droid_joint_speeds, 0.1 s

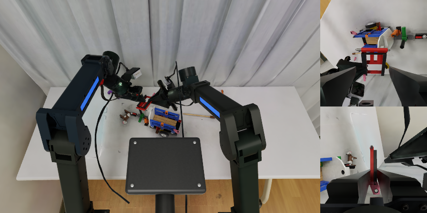R joints 17 130 96 -22 -60 50, 441 55 209, 0 90 -44, 20 43 88, 12. L joints -7 126 113 -72 34 22, 433 108 229, 2 -56 -83, 48 73 -48, 59. Camera 21 13 852, 52 1 -85, 2 -100 0

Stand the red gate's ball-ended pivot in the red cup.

[-0.08, -0.58, -0.83, 0.46, 0.48, 0.17, 1.00, 0.16, 0.04, 0.12, 0.01, 0.02, 0.12, 0.68]
